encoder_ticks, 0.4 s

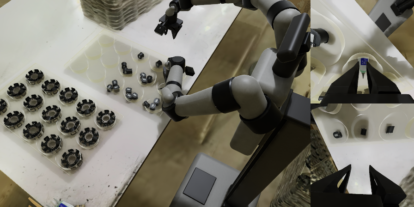R joints -65 47 -66 -71 -2 19 -70, 514 -332 158, 0 0 -100, 99 -14 0, 49. L joints -43 0 -74 -76 -41 20 -77, 401 -134 28, 0 1 -100, -65 76 1, 18. Camera 42 666 1110, 28 -50 -82, -87 -49 0
1312,2588,1302,1243,2027,2266,1250,49,1555,2045,1200,1182,1580,2279,1176,18

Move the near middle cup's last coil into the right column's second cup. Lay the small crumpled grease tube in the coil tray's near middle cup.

1313,2593,1299,1238,2029,2267,1254,50,1562,2034,1200,1206,1578,2267,1188,0
